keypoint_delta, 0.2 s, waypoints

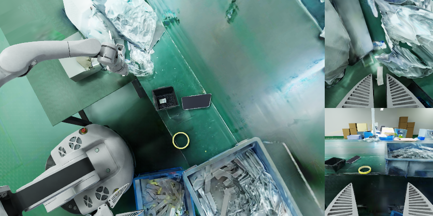R -121 1077 -248, 80 38 47, 51 1 -86, 119. L -213 1232 389, 2 100 7, 97 -1 -25, 28. Camera 1247, 1 99 15, 100 -1 0

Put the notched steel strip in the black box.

L500501500496501502505501499
